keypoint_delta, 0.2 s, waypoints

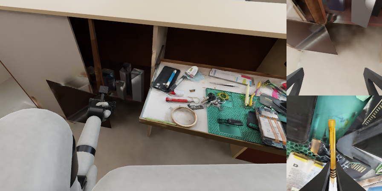R 577 396 279, -1 100 1, 12 0 99, 9. L -222 614 531, -14 65 75, 98 21 0, 89. Base. Camera 419, 1 71 70, 100 -1 0

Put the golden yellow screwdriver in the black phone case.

R496491501500499504497500488 L500500500500501500500500500
